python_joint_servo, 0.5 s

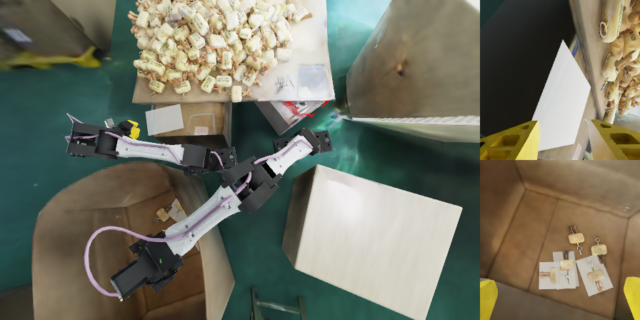R joints 118 141 129 -35 0 0, -303 384 264, -32 61 -73, 88 47 0, 93. L joints 73 166 123 -81 50 42, 234 518 48, 62 -57 -53, 39 -36 85, 35. Camera -115 23 866, 14 5 -99, -16 -98 -8
right.servo_j([2.065, 2.454, 2.258, -0.619, 0.004, 0.002])
right.gripper.move(0.093)
left.servo_j([1.274, 2.904, 2.149, -1.419, 0.866, 0.734])
left.gripper.move(0.035)

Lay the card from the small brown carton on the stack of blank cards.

right.gripper.move(0.094)
left.servo_j([1.271, 3.038, 2.238, -1.451, 0.924, 0.794])
left.gripper.move(0.034)
